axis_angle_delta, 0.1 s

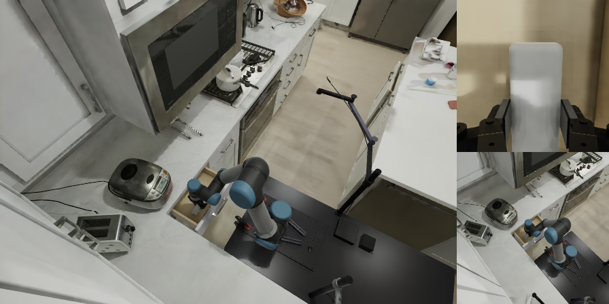R 474 133 -119, 0 0 -100, -100 2 0, 37. Camera -21 605 1434, 29 -49 -82, -86 -50 0

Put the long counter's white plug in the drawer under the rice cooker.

position: 0.0 -0.3 -3.2; rotation: -0.62 0.04 -0.78 0.1; gripper: 0.0
